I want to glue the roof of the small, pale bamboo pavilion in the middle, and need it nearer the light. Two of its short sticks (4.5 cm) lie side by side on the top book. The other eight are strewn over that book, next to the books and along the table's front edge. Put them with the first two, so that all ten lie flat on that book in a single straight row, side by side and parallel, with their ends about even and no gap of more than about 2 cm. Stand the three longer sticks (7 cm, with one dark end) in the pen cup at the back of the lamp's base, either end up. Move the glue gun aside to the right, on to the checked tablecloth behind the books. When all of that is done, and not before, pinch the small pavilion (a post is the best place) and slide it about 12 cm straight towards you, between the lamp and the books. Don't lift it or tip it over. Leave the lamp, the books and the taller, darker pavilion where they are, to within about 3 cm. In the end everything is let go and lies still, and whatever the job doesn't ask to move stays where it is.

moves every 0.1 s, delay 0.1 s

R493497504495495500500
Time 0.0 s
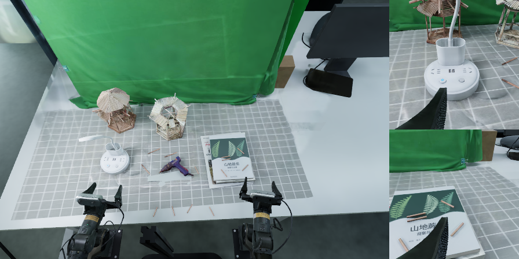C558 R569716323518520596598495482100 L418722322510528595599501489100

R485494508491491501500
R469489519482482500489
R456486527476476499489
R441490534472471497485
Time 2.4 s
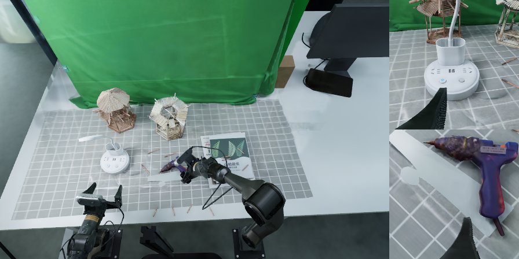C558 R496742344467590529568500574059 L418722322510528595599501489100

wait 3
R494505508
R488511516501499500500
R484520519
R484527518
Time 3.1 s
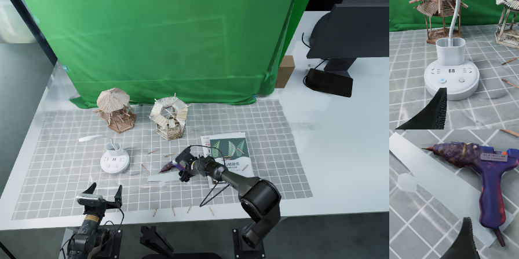C558 R493745348467590530567500574059 L418722322510528595599501489100

R487528514
R489525510
R493515505
R496506502
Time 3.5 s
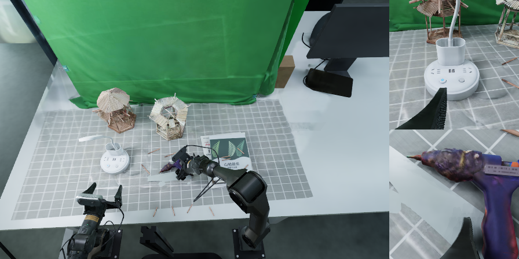C558 R490754351468590530567500574059 L418722322510528595599501489100

R498501500
R498499500
hold
hold
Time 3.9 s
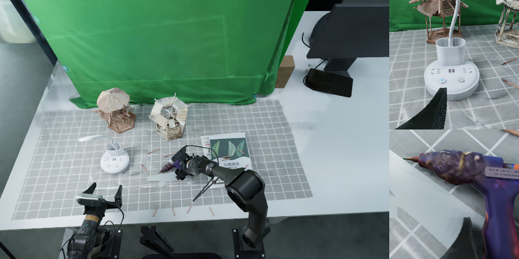C558 R490754352467590530567500574059 L418722322510528595599501489100

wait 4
R500500499500500500460
R500500499500500500460
R500500500500500500460
R501500500500500500465
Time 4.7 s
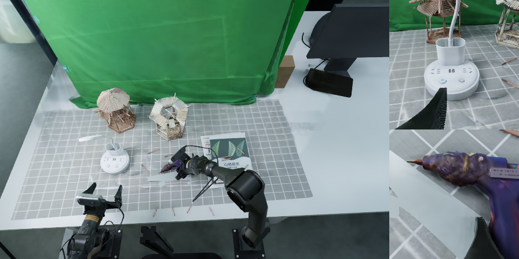C558 R489754352467589530567500574036 L418722322510528595599501489100

R501500500500500500465
R500500500500500500465
R501491499
R501481499
R513469509496502498490
R524459520494504496490
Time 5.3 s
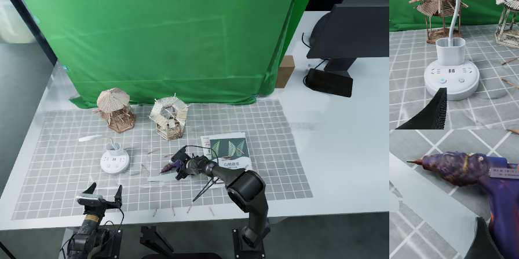C558 R490753351468590528567501574036 L418722322510528595599501489100

R539460540492507495490
R549466553490509494490
R553475561490509495490
R555483561490507495490
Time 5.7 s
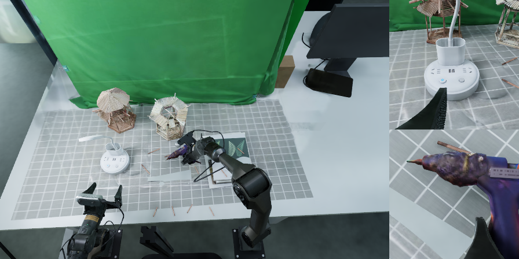C558 R502740367474594521574505567036 L418722322510528595599501489100

R556488560492505497490
R556490559494504499490
R557491559498503500490
R556492559501502502490
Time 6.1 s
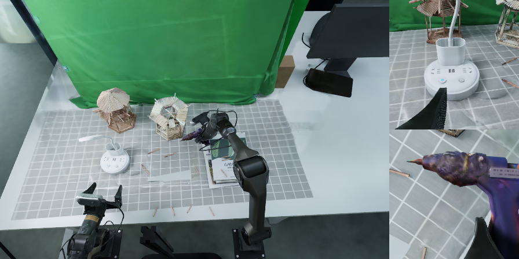C558 R517738386477596516578508562036 L418722322510528595599501489100

R554492560506501503490
R552492561510501503490
R554498558513499503490
R557503554514498502490
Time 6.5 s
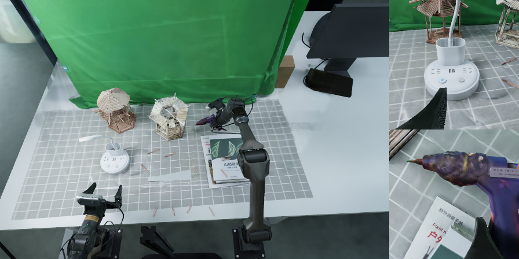C558 R536738410475593526579505561036 L418722322510528595599501489100

R549521538511496502490
R540536525508495501490
R523536511505495501490
R510531503503497501490
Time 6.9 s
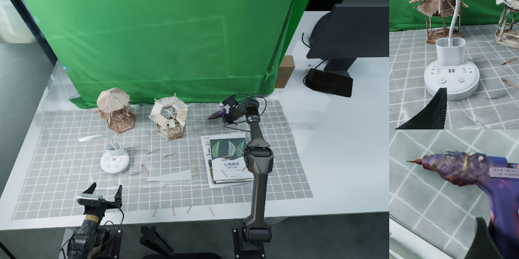C558 R550746420473591532577501564036 L418722322510528595599501489100

R502521500
R500514501
R500506502
R500503501
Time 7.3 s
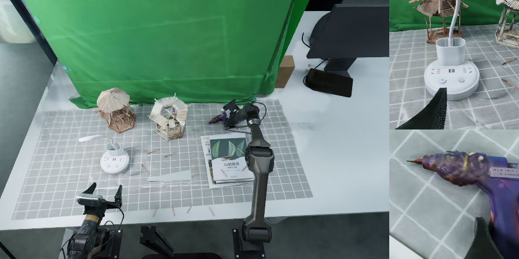C558 R551754420471590533575500566036 L418722322510528595599501489100

R501502499
R501502498
R501502498
R501502498
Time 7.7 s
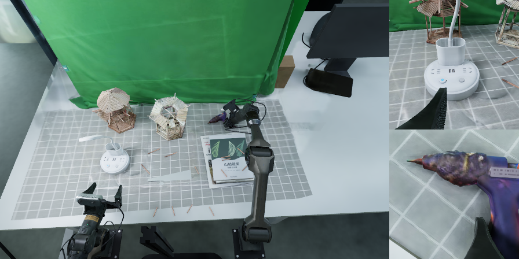C558 R551754420471589534575499566036 L418722322510528595599501489100

R500502498
R500502498
R500502498
R500502498
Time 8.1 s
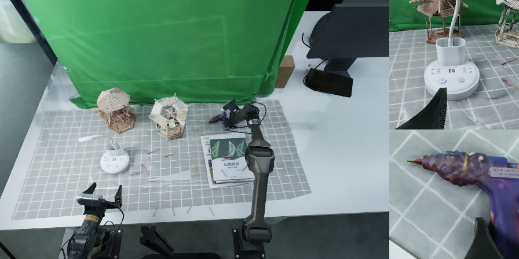C558 R551754420471589534575499566036 L418722322510528595599501489100

R500502499
R500502499
R500501499
R500501499499500500522
R499501499499500500522
R499501499499500500519
hold
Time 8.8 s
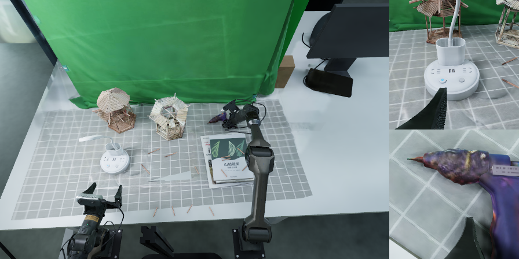C558 R551755420471590533575500566057 L418722322510528595599501489100

R501497501
R501497502
R501497502
R501488500
R502479500
R503469498
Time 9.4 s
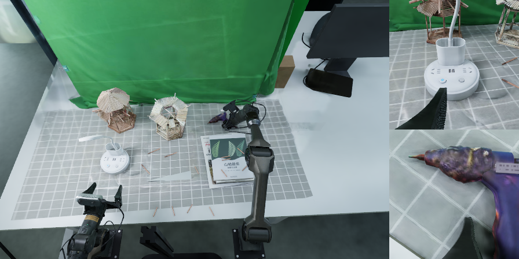C558 R551755419470590532575501566057 L418722322510528595599501489100

R505459498
R508459485498500497494
R511464472494500495494
R518475448488499490482
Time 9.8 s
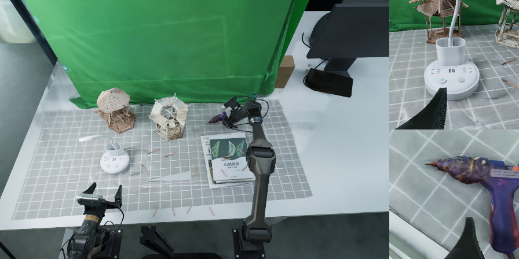C558 R551745417470590531575502566054 L418722322510528595599501489100

R523487429484499487485
R527491418484499484478
R529490416485498483485
R527487419488498484491
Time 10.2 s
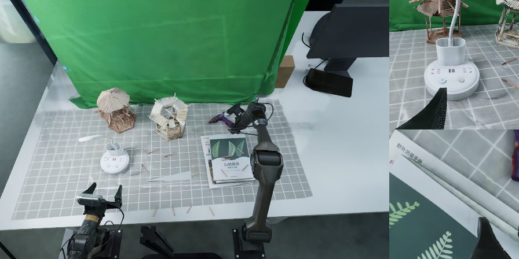C558 R558739391484598513574503567024 L418722322510528595599501489100

R525486423491498485500
R517493441493498488500
R511501459496498491500
R506504479498499494500
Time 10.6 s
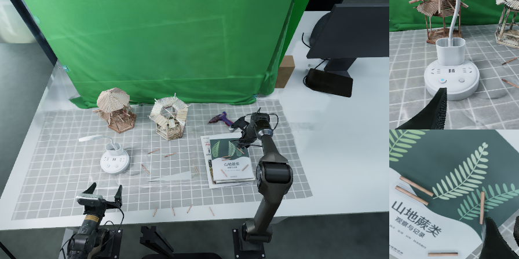C558 R565735370497600504573500568022 L418722322510528595599501489100

R503503491500499497500
R502499499
R502498500
R502498500
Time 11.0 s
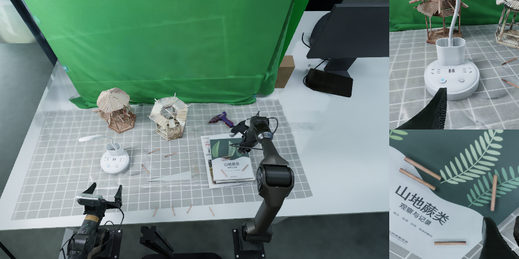C558 R565736368499600502573499569022 L418722322510528595599501489100

R502499500
hold
hold
hold
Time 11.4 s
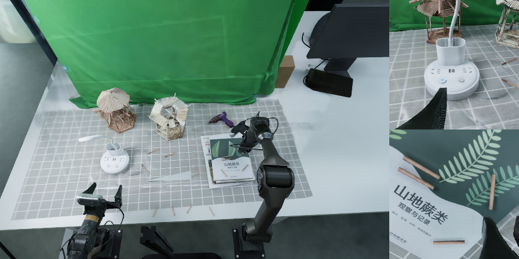C558 R566736368500600503573498569022 L418722322510528595599501489100

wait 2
R496504505498500500500
R492509509
R490517512497499500500
R489523512496499500500
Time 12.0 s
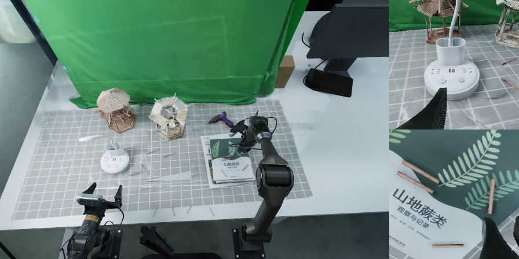C558 R564737369500600503572498569022 L418722322510528595599501489100

R493523509497500500500
R496521507
R499514505
R500511503
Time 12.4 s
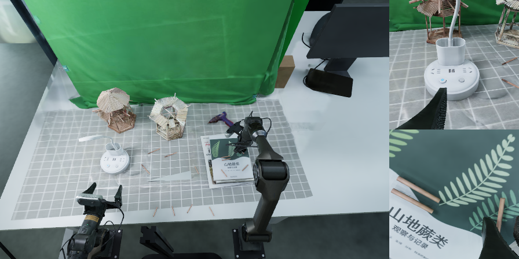C558 R562743372500600501572499570022 L418722322510528595599501489100

R500509500
R500508499
R500507499
R500506499
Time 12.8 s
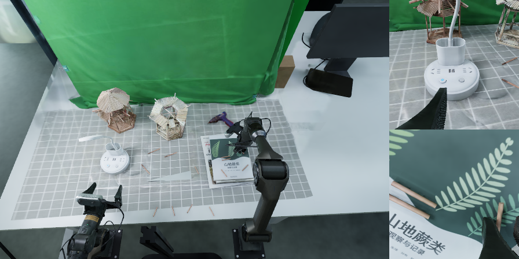C558 R562744372500600502572499570022 L418722322510528595599501489100

R500506499
R500504499
R500502500
hold
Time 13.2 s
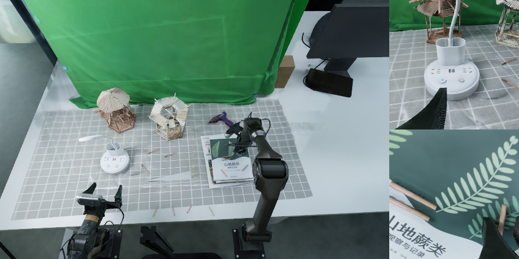C558 R562746372500600500572500570022 L418722322510528595599501489100

hold
hold
hold
R500499500500500500479
R500499500500500500479
